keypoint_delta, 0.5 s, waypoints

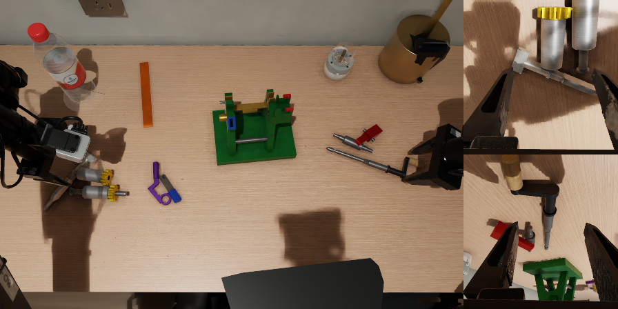R 348 622 224, -31 94 13, -38 0 -93, 57. L -302 617 225, 27 96 -4, -18 1 -98, 70. Camera 683, 0 93 37, 100 0 0

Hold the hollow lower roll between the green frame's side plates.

R484545507492501471513500524 L511534497508501541493501460
